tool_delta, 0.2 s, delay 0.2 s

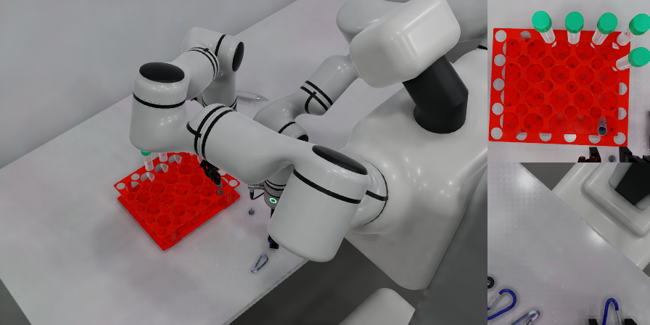R 64 1104 654, 0 100 0, -12 0 -99, 34. L -42 1004 735, 0 100 0, 72 0 70, 27. Camera 1118, 0 80 60, 100 0 0

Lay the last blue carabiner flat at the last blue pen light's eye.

R501501502500500500501 L500500500500500500501
